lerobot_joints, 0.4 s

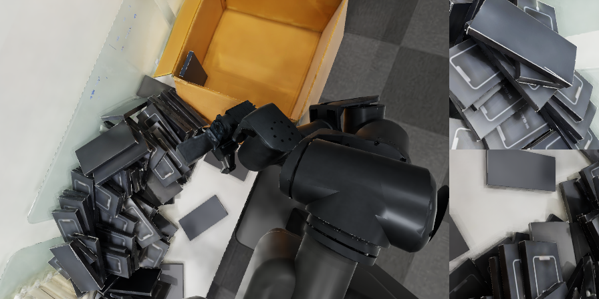R joints 23 -31 12 -156 50 74 86, 263 -187 250, 29 46 -84, 85 -53 0, 107. L joints 26 17 27 -153 6 73 -36, 354 324 283, 77 -22 -59, -29 -96 -1, 107. Camera 107 -203 851, 21 -3 -98, -91 -38 -18
{"right_j1.pos": 22.5, "right_j2.pos": -30.7, "right_j3.pos": 12.2, "right_j4.pos": -155.8, "right_j5.pos": 50.4, "right_j6.pos": 73.6, "right_j7.pos": 86.1, "right_grip.pos": 100, "left_j1.pos": 25.7, "left_j2.pos": 17.0, "left_j3.pos": 26.9, "left_j4.pos": -153.0, "left_j5.pos": 6.3, "left_j6.pos": 73.3, "left_j7.pos": -36.5, "left_grip.pos": 100}

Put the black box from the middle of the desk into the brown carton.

{"right_j1.pos": 21.6, "right_j2.pos": -29.7, "right_j3.pos": 15.2, "right_j4.pos": -153.4, "right_j5.pos": 48.6, "right_j6.pos": 73.1, "right_j7.pos": 81.7, "right_grip.pos": 100, "left_j1.pos": 25.7, "left_j2.pos": 17.0, "left_j3.pos": 26.9, "left_j4.pos": -153.0, "left_j5.pos": 6.3, "left_j6.pos": 73.3, "left_j7.pos": -36.5, "left_grip.pos": 100}
